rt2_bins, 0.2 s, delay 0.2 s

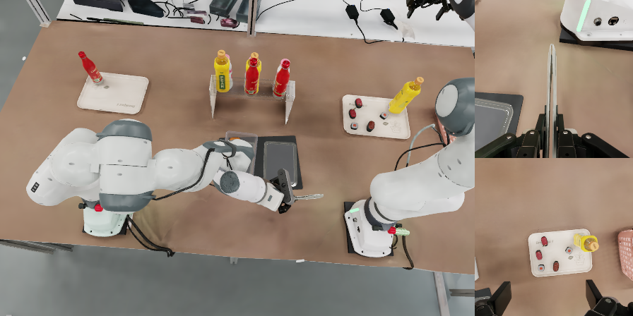R 567 -566 498, 4 -6 -100, -8 -100 5, 88. L 33 -203 88, 11 -67 -73, -98 -19 3, 17. Camera -303 -1 1181, 41 2 -91, 7 -100 2

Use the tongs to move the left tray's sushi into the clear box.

0 128 128 128 128 128 128 0 127 127 123 128 128 128 254
